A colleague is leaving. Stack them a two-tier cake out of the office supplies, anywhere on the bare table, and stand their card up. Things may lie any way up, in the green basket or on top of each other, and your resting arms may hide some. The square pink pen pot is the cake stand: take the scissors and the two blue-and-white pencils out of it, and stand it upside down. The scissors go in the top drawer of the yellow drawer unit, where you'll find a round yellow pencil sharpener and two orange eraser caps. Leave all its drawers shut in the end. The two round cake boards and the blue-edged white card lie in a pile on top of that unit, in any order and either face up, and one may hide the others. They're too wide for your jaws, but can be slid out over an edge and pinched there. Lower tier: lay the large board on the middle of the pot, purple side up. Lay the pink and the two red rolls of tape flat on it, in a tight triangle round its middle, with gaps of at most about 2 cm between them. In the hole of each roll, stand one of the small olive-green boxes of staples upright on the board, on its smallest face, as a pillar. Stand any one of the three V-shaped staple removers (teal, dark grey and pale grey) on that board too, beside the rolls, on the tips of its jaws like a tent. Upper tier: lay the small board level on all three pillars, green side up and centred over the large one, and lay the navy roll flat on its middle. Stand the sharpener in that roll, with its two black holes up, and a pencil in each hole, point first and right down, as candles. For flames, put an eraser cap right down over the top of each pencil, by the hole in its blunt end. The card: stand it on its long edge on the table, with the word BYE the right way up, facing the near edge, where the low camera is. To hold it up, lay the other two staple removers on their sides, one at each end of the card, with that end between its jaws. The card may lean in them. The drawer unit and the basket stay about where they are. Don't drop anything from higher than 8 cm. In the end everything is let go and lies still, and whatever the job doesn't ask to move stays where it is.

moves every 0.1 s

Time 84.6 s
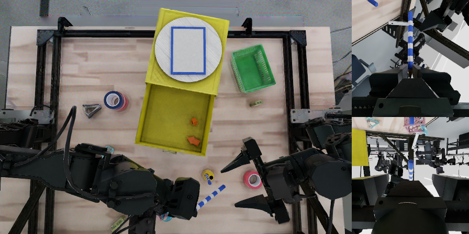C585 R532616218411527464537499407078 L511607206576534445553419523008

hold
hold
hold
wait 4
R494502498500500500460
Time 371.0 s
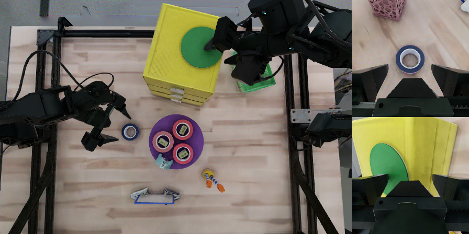C585 R528625303440578515576562482079 L458665253552580469449500414078

R505503499
R509504497
R512504497
R512503497
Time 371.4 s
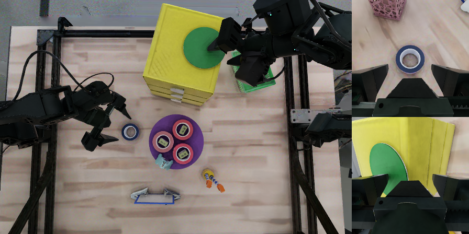C585 R531625302439578515576563482080 L458665253552580469449500414078

R512504496
R512504496
R511504497
R511504497
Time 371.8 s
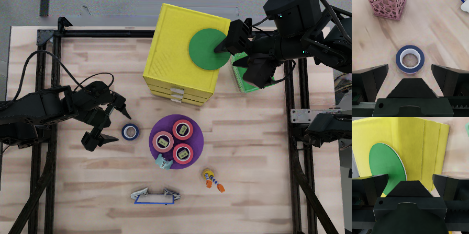C585 R535625301439578515575563482080 L458665253552580469449500414078

R507504498
R503503499
R501503499
R501503500
R501497499
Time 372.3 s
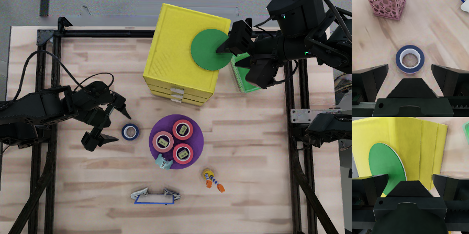C585 R536625301439578515576563482080 L458665253552580469449499414078

R502491500
R501489500
R501488501
R500492500
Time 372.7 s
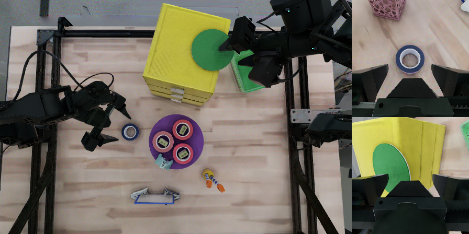C585 R537622301441579514577561481079 L458665253552580469449499414078

R500498500
hold
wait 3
R499500500501500501500
R499501501501501502500
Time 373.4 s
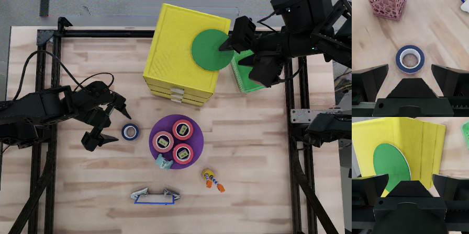C585 R537622301440579515576562481079 L458665253552580469449499414078

R498501502501501504500
R496500504502502506500
R495500505503503509500
R495501506504503510500
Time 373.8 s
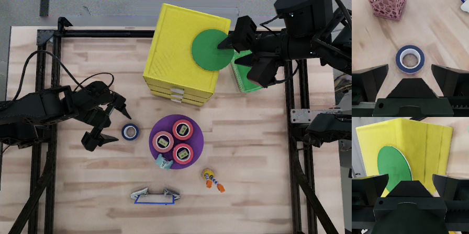C585 R535623302434572519570569481079 L458665253552580469449500414078

R496501506504503512500
R496500505504503513500
R497500504504503514500
R499499503504503514500
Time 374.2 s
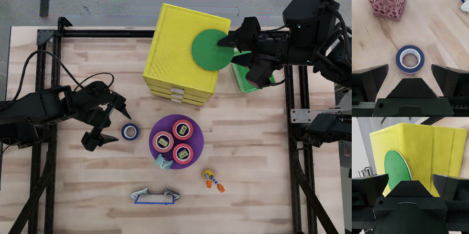C585 R533623304423558526555581482079 L458665253552580469449500414078

R501499502505502515500
R502499500505502515500
R504498498505502515500
R507497497505502515500
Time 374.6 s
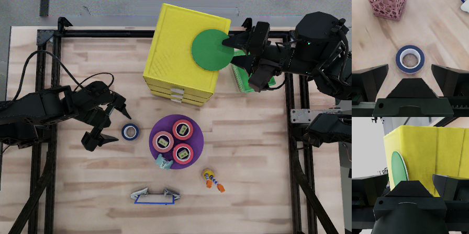C585 R534622304414539532537592486079 L458665253552580469449500414078

R509496495506501515500
R510496493506500515500
R510496491505500514500
R511496490505500512500
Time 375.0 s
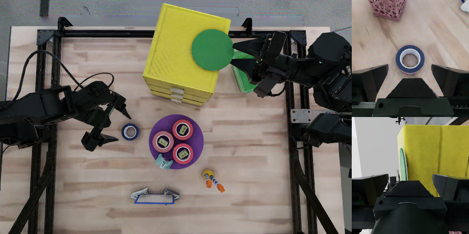C585 R538621302408518535517598493079 L458665253552580469449500414078

R512497489505500511500
R511498490504500510500
R510497491504499509500
R508497492503499507500
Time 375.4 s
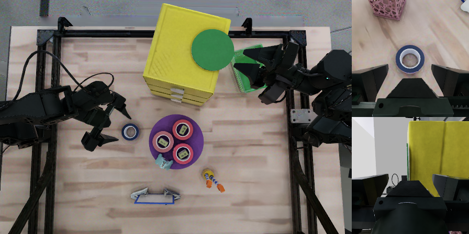C585 R542620298406504535504600499079 L458665253552580469449499414078

R507498494502500505500
R504499496
R502500498
hold
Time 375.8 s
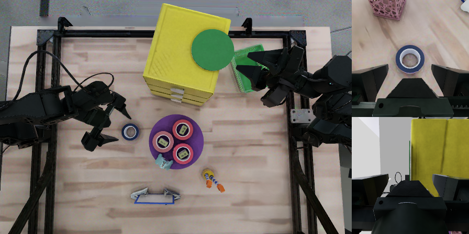C585 R544619297406501535501600500079 L458665253552580469449499414078

hold
hold
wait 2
R495500502500499500460
R490498504501500500460
